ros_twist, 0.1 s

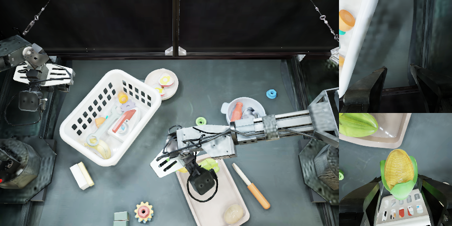R 14 7 94, 13 9 -99, -61 80 0, 48. L 207 347 137, 6 1 -100, 6 100 1, 35. Camera -222 7 851, 44 1 -90, 1 -100 -1

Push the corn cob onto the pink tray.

right_twist: {linear: {x: -0.096, y: -0.095, z: 0.055}, angular: {x: 0.00, y: 0.00, z: -0.55}}
right_gripper: {position: 0.040}
left_twist: {linear: {x: 0.000, y: 0.000, z: 0.000}, angular: {x: 0.00, y: 0.00, z: 0.00}}
left_gripper: {position: 0.036}
